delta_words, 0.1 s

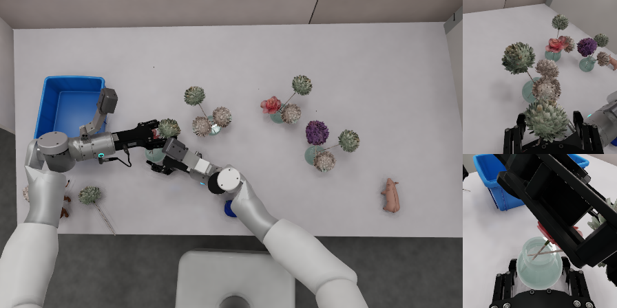R -215 874 231, -85 34 40, 43 0 90, 60. L -166 779 265, 88 35 31, 46 -47 -75, 66. Camera 895, 0 97 25, 100 0 0

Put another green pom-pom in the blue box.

R right 0 tipaway 0 close 13 L left 2 down 1 tipleft 1 open 1
